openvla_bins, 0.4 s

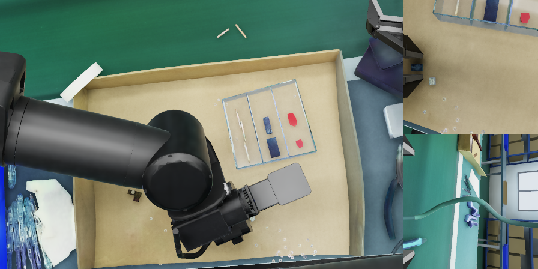R 301 -224 730, -19 -87 45, 95 -28 -13, 107. L 52 129 824, 19 14 97, 38 90 -20, 22. Camera 854, -18 -15 -97

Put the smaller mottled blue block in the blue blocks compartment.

128 128 128 128 128 128 255 128 129 132 127 128 129 32
